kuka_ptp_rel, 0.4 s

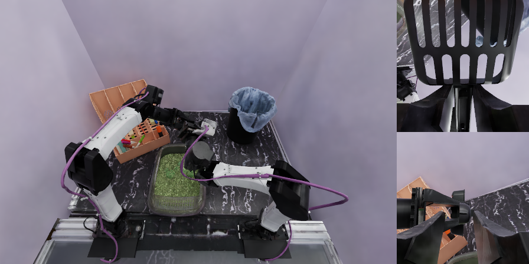R joints 63 93 59 55 63 10, 328 12 328, 99 -2 17, 6 -89 -45, 43. L joints -21 101 99 -48 30 -92, 384 36 282, 34 -67 -66, 74 -25 63, 23. Camera -129 -14 809, 65 -1 -76, 1 -100 2

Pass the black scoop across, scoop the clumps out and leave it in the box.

R: PTP_REL {A1 0.06, A2 0.01, A3 -0.07, A4 0.13, A5 0.04, A6 -0.05}
R: GRIP(42.0)
L: PTP_REL {A1 0.00, A2 0.00, A3 0.00, A4 -0.05, A5 0.00, A6 0.00}
L: GRIP(0.0)
